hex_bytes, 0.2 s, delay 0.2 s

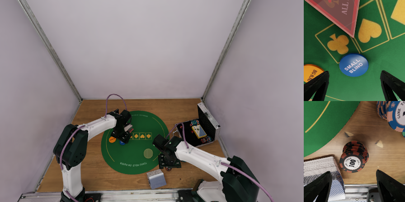R 103 748 213, 2 100 -2, 100 -2 5, 62. L -191 782 382, -1 100 -2, 89 0 -45, 72. Camera 817, 1 72 69, 100 -1 0

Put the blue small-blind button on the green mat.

7FF80180F8008008004E480080081080980C7FB32A
